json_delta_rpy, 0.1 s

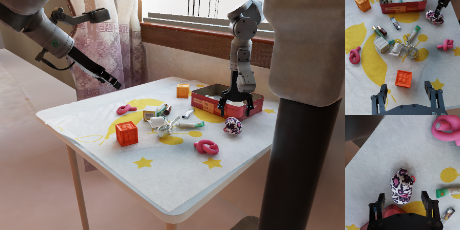R 200 -1 76, 0 0 -100, 67 74 0, 71. L 383 327 199, 1 -71 -71, -100 -2 1, 72. Camera -225 623 384, 70 -60 -40, -65 -76 0

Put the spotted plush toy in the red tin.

{"right": {"position": {"x": 1.2, "y": 0.8, "z": -7.0}, "rotation": {"roll": 0.2, "pitch": 0.0, "yaw": 0.0}, "grip": 1.00}}
